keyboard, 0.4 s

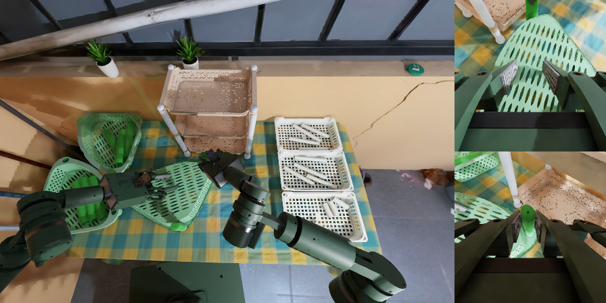R -105 611 265, -44 72 54, 78 0 63, 21. L -230 632 177, 46 82 35, 61 0 -79, 45. Base. Camera 700, -3 91 42, 100 4 0

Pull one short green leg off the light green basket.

R> d33 r24 s25 x5 L> a1 f2 s1 B 0 0 0.1
